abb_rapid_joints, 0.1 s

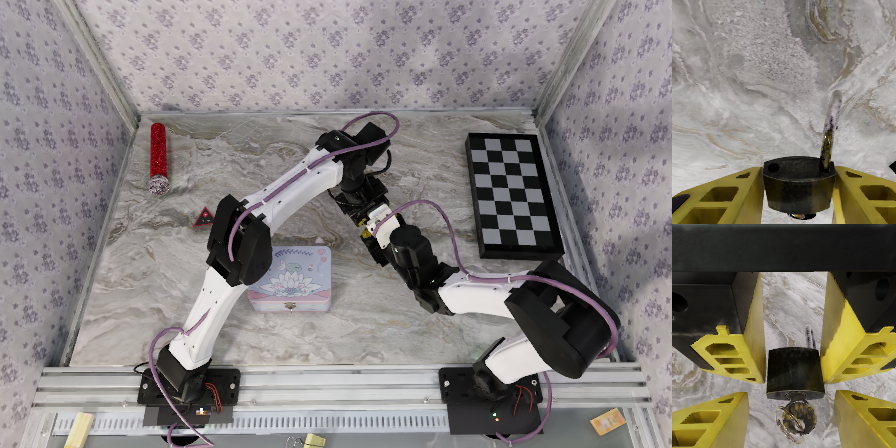R joints 41 83 25 34 18 -11, 321 -88 102, 85 35 -39, 48 -83 30, 42. L joints -44 136 129 -70 15 -73, 349 -75 98, -1 -34 -94, 49 -82 29, 31. Camera -175 0 952, 51 1 -86, 0 -100 -1
T_ROB_R: MoveAbsJ [41.4,83.2,25.3,33.6,17.7,-10.6], vmax, fine, tool0;
T_ROB_R: g_MoveTo 41.8;
T_ROB_L: MoveAbsJ [-44.1,135.8,129.0,-69.9,15.3,-72.9], vmax, fine, tool0;
T_ROB_L: g_MoveTo 31.3;

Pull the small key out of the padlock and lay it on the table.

T_ROB_R: MoveAbsJ [41.4,83.2,25.0,33.4,17.0,-10.4], vmax, fine, tool0;
T_ROB_R: g_MoveTo 35.9;
T_ROB_L: g_MoveTo 0.0;
